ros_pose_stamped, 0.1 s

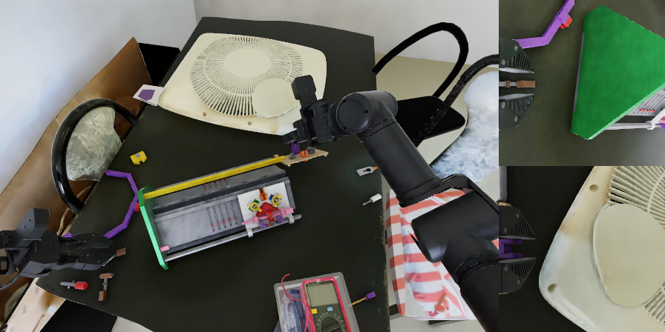R 697 -133 84, 52 10 -85, 19 -98 0, 25. L 421 401 51, 22 -61 -76, -94 -34 0, 28. Camera 142 78 750, 57 -8 -82, -13 -99 0
right_pose: {position: {x: 0.6967, y: -0.1335, z: 0.0835}, orientation: {x: -0.956, y: -0.094, z: -0.276, w: 0.026}}
right_gripper: {position: 0.0246}
left_pose: {position: {x: 0.4212, y: 0.4009, z: 0.0514}, orientation: {x: 0.766, y: -0.541, z: 0.286, w: 0.199}}
left_gripper: {position: 0.0280}

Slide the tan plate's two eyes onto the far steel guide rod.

right_pose: {position: {x: 0.6950, y: -0.1244, z: 0.0849}, orientation: {x: -0.957, y: -0.098, z: -0.273, w: 0.025}}
right_gripper: {position: 0.0000}
left_pose: {position: {x: 0.4212, y: 0.4008, z: 0.0513}, orientation: {x: 0.766, y: -0.540, z: 0.286, w: 0.199}}
left_gripper: {position: 0.0285}
